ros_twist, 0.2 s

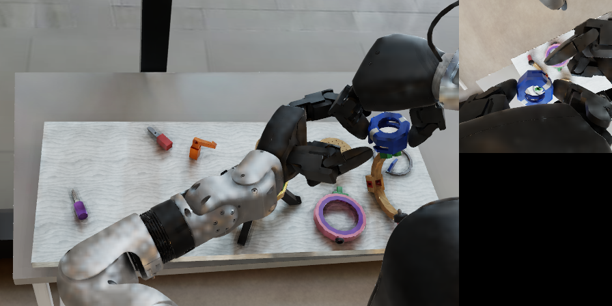R 283 -87 285, -7 -31 -95, 42 85 -31, 43, tips -22 73 125, -21 124 117, -53 60 56. L 290 -60 282, -18 -92 35, 98 -20 0, 53, tips 5 51 129, 5 113 133, 42 40 58. Camera -135 202 780, 61 -16 -78, -8 -99 14

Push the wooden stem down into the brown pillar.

right_twist: {linear: {x: -0.001, y: 0.001, z: 0.000}, angular: {x: 0.00, y: 0.00, z: 0.00}}
right_gripper: {position: 0.000}
right_thumb: {thumb_x: 0.000, thumb_y: 0.000, thumb_z: 0.000}
right_index: {index_x: 0.000, index_y: 0.000, index_z: 0.000}
right_middle: {middle_x: 0.000, middle_y: 0.000, middle_z: 0.000}
left_twist: {linear: {x: -0.003, y: -0.001, z: 0.001}, angular: {x: 0.00, y: -0.02, z: -0.01}}
left_gripper: {position: 0.059}
left_thumb: {thumb_x: 0.000, thumb_y: 0.000, thumb_z: 0.000}
left_index: {index_x: 0.000, index_y: 0.000, index_z: 0.000}
left_middle: {middle_x: 0.000, middle_y: 0.000, middle_z: 0.000}
